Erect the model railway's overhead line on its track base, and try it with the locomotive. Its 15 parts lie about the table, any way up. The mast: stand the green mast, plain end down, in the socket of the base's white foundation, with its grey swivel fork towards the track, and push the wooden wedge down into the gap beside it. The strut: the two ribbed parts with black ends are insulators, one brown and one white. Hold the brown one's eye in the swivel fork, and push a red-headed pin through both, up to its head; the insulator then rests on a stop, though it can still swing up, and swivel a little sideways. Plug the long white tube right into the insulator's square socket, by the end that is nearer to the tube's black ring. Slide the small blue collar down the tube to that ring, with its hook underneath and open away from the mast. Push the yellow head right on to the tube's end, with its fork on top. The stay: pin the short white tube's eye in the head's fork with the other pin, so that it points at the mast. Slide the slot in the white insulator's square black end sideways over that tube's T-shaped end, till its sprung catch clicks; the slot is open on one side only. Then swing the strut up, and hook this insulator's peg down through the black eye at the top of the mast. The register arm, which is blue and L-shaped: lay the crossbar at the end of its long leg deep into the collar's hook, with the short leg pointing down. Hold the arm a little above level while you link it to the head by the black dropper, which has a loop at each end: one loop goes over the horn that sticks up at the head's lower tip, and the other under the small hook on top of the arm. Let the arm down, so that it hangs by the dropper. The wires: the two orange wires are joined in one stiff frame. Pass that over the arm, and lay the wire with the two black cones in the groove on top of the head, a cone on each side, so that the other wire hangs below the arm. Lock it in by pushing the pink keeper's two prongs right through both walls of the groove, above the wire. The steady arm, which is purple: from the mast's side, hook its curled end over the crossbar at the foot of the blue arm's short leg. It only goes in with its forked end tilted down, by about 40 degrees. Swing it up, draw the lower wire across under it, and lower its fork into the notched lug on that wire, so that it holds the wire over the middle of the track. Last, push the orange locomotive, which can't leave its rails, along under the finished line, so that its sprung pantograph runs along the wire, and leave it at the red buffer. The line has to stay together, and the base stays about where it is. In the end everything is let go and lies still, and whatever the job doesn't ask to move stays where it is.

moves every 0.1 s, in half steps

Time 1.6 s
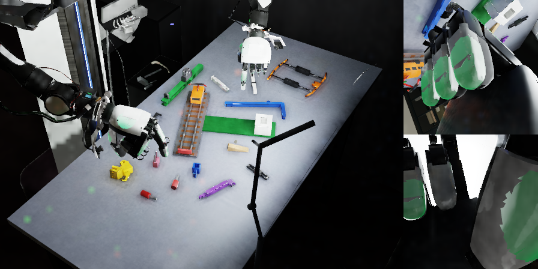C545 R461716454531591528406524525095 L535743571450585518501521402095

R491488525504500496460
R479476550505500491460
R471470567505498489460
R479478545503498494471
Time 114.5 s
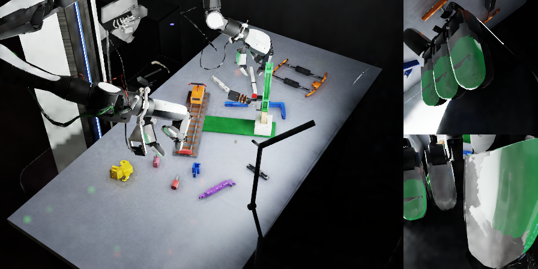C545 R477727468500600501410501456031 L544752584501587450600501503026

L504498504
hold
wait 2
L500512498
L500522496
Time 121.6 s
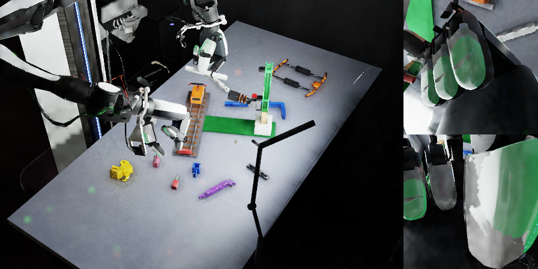C545 R477727468500600501410501455032 L500723545503534406529590533011

L476494468489476529493
L477494470487478530493
L481496470487476528493
L485496471487476526493
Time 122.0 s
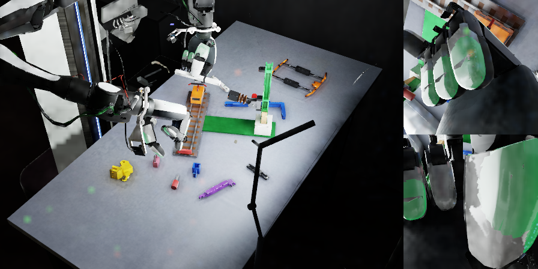C545 R477727468500600501410501455032 L494721537511525404504597526011

L489496473487476526493
L495496474487474526493
L504498477486474524493
L510498479486474524493
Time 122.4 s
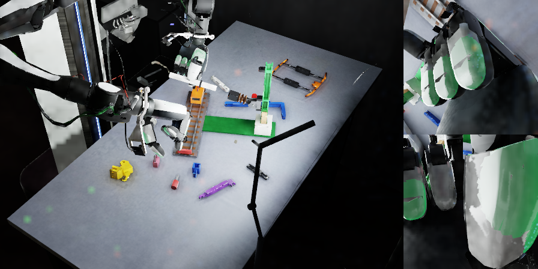C545 R477727468500600501410501455032 L491720531523518404482597514011

L521502488492478515493
L528506495497486506493
L530506499498490502493
L530506501500492502493
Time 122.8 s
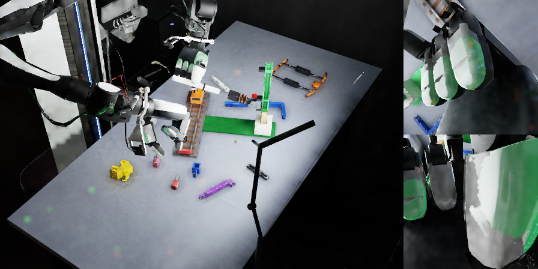C545 R477727468500600501410501455032 L494721528530515406473596507011

L526504501500492502493
L526504501500492502493
L524504501500494502493
L521504504
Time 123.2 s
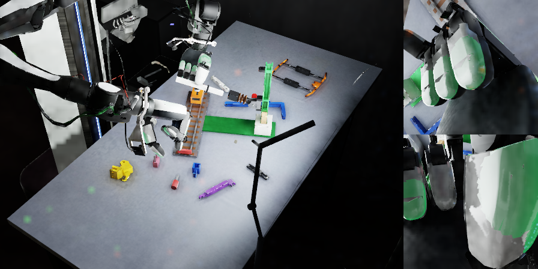C545 R477727468500600501410501455032 L497722527533515407470595504011

L517502506
L513500507
L511500507
L511500507
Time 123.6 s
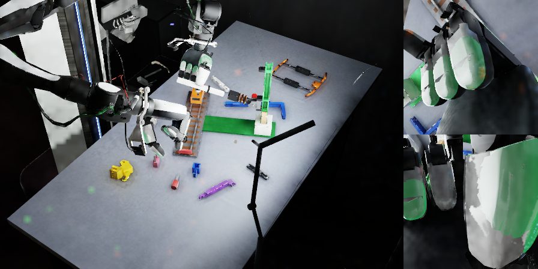C545 R477727468500600501410501455032 L497722527533515407470595504011

L511500509
L509500507
L506498503
L504498502
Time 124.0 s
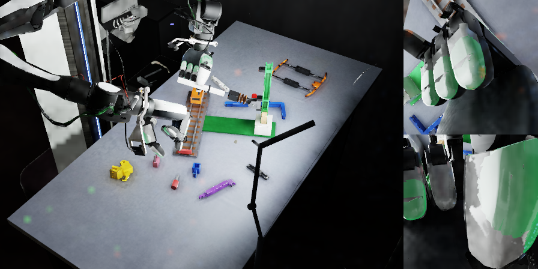C545 R477727468500600501410501455032 L498722528533516407471595506011

hold
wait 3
L506498501500502502493
L512496501502506502493
L518494500504506504493
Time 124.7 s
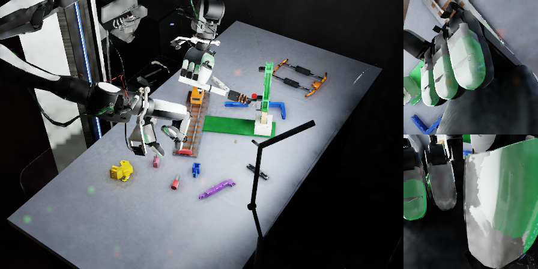C545 R477727468500600501410501455032 L499722528531517406471595508011

L514496499502504504493
L506498497
hold
L496502496
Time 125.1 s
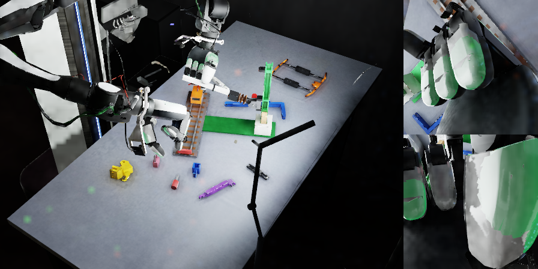C545 R477727468500600501410501455032 L501721528530518406470595508011

L496500498
L496500498
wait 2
L494502501500502498493
L492504503
L494504505
L496502504
L500502502
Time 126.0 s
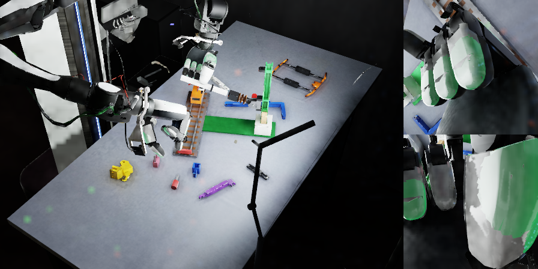C545 R477727468500600501410501455032 L500721528529517406470595508011

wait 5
L504502500
L508502499
L512504499
L516504498
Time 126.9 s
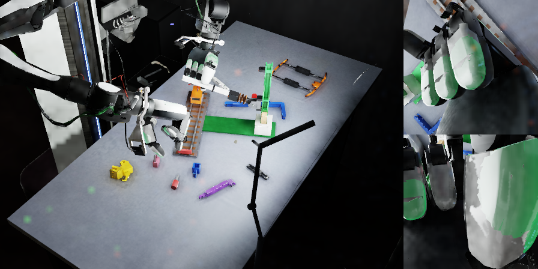C545 R477727468500600501410501455032 L501722528529517406471595508011

L514506499
L514506497
L510504497
L504502500
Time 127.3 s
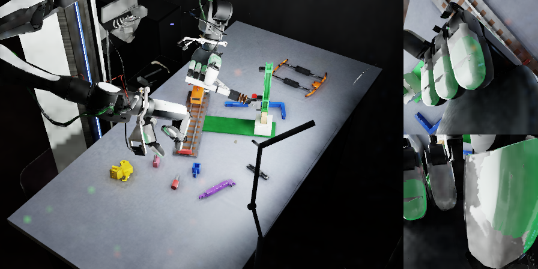C545 R477727468500600501410501455032 L503722528529517406471595508011

hold
hold
L506500499500502504493
L512500499500504504493
L520500498500504504493
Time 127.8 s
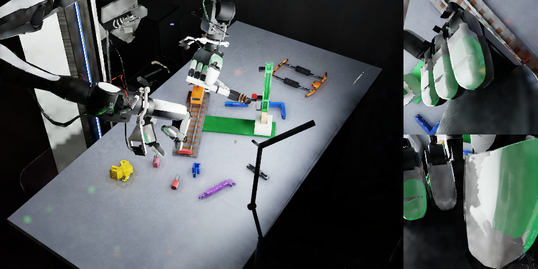C545 R477727468500600501410501455032 L504723528526518405469595509011

L514500499
L514502497
L514506499
L516508498
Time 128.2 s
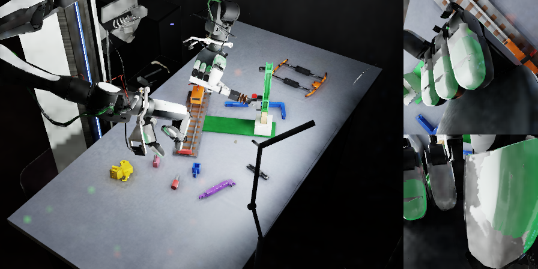C545 R477727468500600501410501455032 L507723528525518405469595509011

L512506499
L506502497
hold
hold
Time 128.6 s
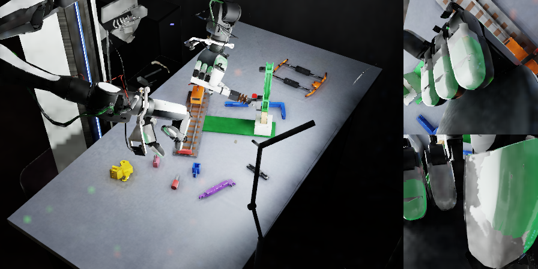C545 R477727468500600501410501455032 L507723528525517405468594509011

L504502500
L504502500
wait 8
L502500502502498500522
L502500502502498500522
L500500500500500500516
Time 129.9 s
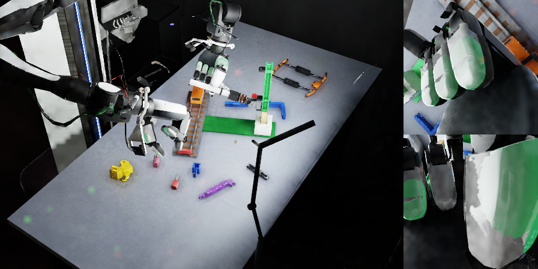C545 R477727468500600501410501455032 L508724528527519406468594510018

L492496499498504500510
L492496499498502502507
L494498499500502500505
L496498500500500500505
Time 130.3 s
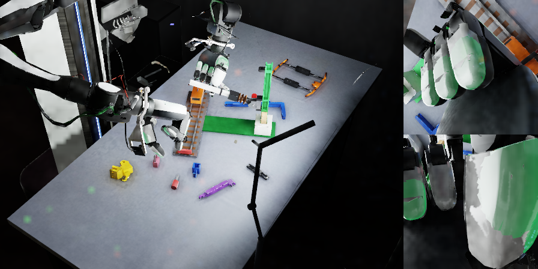C545 R477727468500600501410501455032 L508724528526518405468594510022

L496498498500500500505
L496500500
hold
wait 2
R482504478500500502500 L499498508500500500514
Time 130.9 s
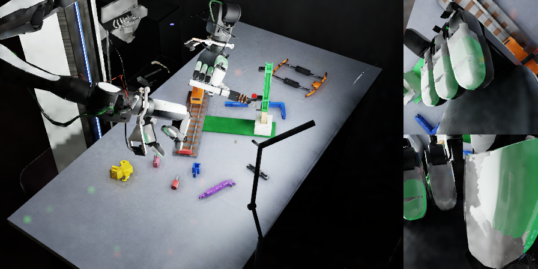C545 R477727468500600501411501455032 L507724528526519405468594510024

R465508453500500504500 L496496519500500500514
R455512438499500506500 L496494523500500500512
R456500424496504502500 L497494530500498500508
R458492424498504498500 L496494535500498500506
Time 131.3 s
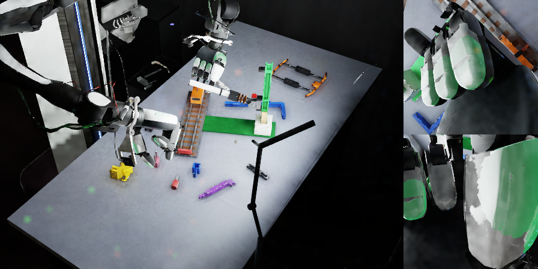C545 R470728459499600501411500454032 L506722531525518405468594509032

R460488430 L496496537500498500505
R473494453 L492484539501506490500
R489496477 L489472543502516478500
R498500496 L495466533503520470500
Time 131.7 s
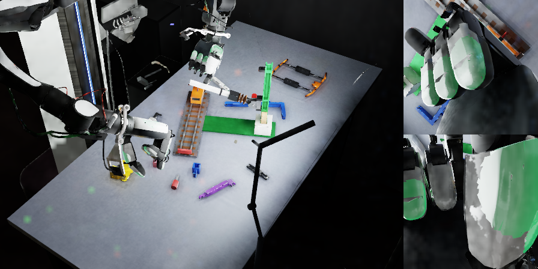C545 R466727451499600500410500456032 L503720538519517403477597513033

R500500502 L506468521505518467500
L513472509504518463500
L512478501504518463500
L515482492506518463500
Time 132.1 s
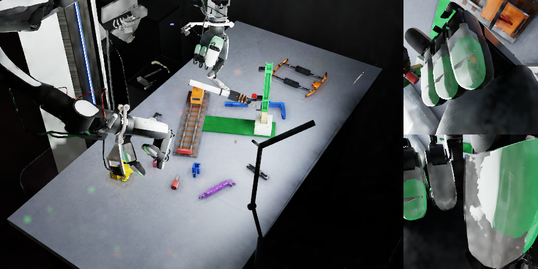C545 R466727451500600500410500456032 L505715540511517402503598517033

L514482484506518463500
L517484474506518463500
L514484464508518465500
L509486451508520465500
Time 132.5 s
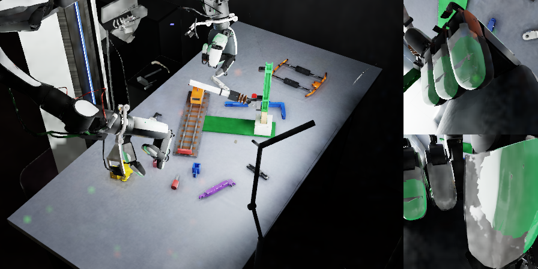C545 R466727451499600500410500456032 L510712536506520402529593521033

L502486439508524465500
L494488426511526467500
L487488419511526469500
L477488412511528469500
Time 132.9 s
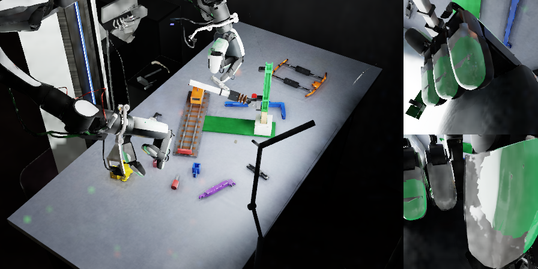C545 R466727451499600500410500456032 L511710525498527404552583522033

L468490407511528469500
L471494433508520481500
L467498433508522481500
L468500427510522477500
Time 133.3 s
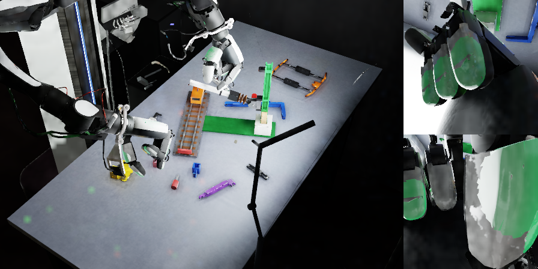C545 R466727451499600500410500456032 L508710514490534407567572519033

L477498440506516479500
L463504434506520481500
L458512430510522477500
L470510443508516479500
